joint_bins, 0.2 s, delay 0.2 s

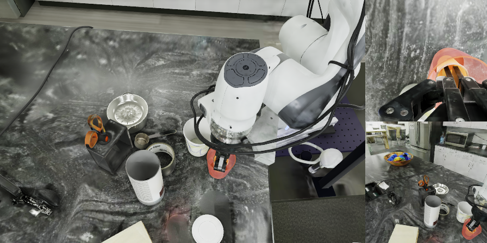R joints 23 -22 19 -150 9 129 54, 302 266 56, -1 0 -100, 34 94 0, 7. Camera 426 573 722, -4 -55 -83, -100 7 0

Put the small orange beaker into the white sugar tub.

128 124 127 130 128 123 127 52
